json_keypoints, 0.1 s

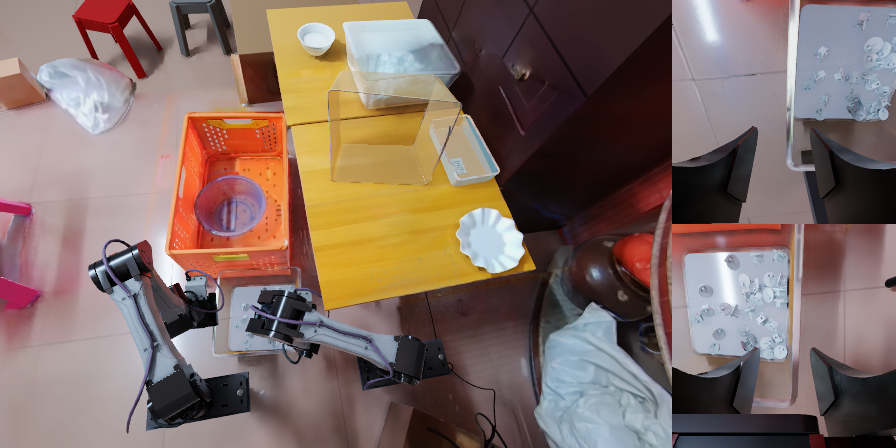R 188 8 -311, 63 3 -78, -8 -99 -10, 56. L 239 299 -300, 38 -9 -92, -8 -100 6, 58. Camera 2 -6 844, 41 -14 -90, -16 -98 8
{"right": {"points": [112.5, 4.3, -217.0, 190.6, 45.7, -306.7, 184.6, -30.0, -314.4]}, "left": {"points": [193.4, 309.3, -189.1, 235.9, 259.8, -297.2, 241.9, 337.6, -302.1]}}

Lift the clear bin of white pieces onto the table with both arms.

{"right": {"points": [114.9, -1.2, -220.9, 194.5, 36.8, -310.6, 188.0, -38.5, -316.2]}, "left": {"points": [190.1, 308.9, -192.9, 232.4, 256.8, -299.7, 239.4, 333.4, -306.3]}}
